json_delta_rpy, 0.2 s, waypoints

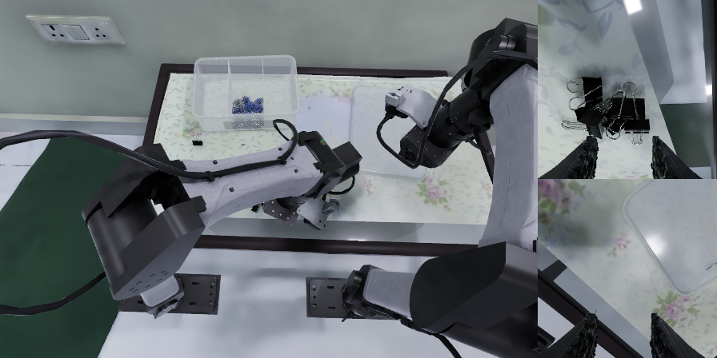R 257 -271 203, 12 6 -99, 72 -69 5, 34. L 192 -25 62, 9 24 -97, -93 37 0, 36. Camera 6 -13 662, 38 1 -93, 3 -100 0

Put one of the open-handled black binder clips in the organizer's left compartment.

{"right": {"grip": 0.37}, "left": {"position": {"x": -1.0, "y": 1.4, "z": -11.4}, "rotation": {"roll": 0.0, "pitch": 0.0, "yaw": 1.1}, "grip": 0.39}}
